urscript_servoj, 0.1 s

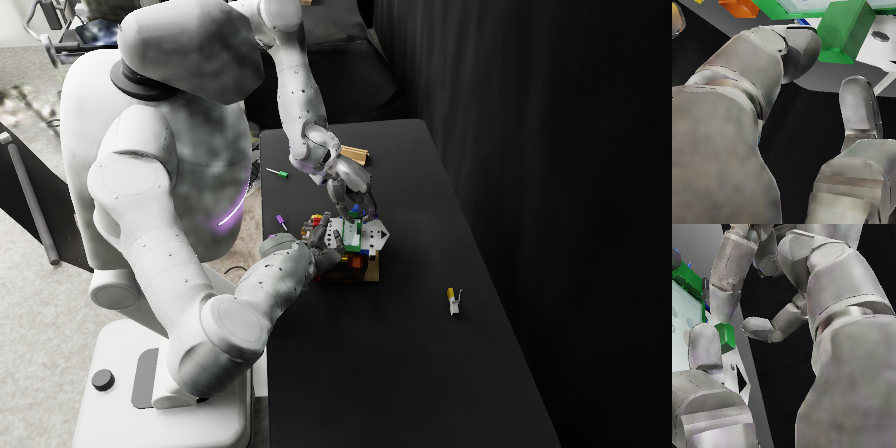R joints 90 -62 -33 123 15 -28 5, 336 -27 200, 19 98 -1, -29 7 95, 48, tips -51 -67 200, -48 -125 200, -24 -78 97, -5 -82 91, 16 -87 80. L joints 102 -31 -46 104 -62 -41 -19, 416 18 159, 6 -52 -85, 100 0 6, 20, tips -44 80 195, -42 106 194, -25 77 99, -5 79 94, 14 83 85. Camera 259 -829 1058, 8 68 -73, 99 -12 0
servoj([1.5654, -1.0889, -0.5788, 2.1478, 0.2554, -0.4914, 0.0955]) # right
rq_move(123) # right
set_thumb([-0.051, -0.067, 0.200]) # right
set_index([-0.048, -0.125, 0.200]) # right
set_middle([-0.024, -0.078, 0.097]) # right
set_ring([-0.005, -0.082, 0.091]) # right
set_little([0.016, -0.087, 0.080]) # right
servoj([1.7816, -0.5483, -0.8012, 1.8123, -1.0885, -0.7129, -0.3320]) # left
rq_move(202) # left
set_thumb([-0.044, 0.080, 0.195]) # left
set_index([-0.042, 0.106, 0.194]) # left
set_middle([-0.025, 0.077, 0.099]) # left
set_ring([-0.005, 0.079, 0.094]) # left
set_little([0.014, 0.083, 0.085]) # left

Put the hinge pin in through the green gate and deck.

rq_move(119) # right
servoj([1.8142, -0.5744, -0.8023, 1.8424, -1.0853, -0.6980, -0.3370]) # left
rq_move(194) # left
set_thumb([-0.043, 0.080, 0.195]) # left
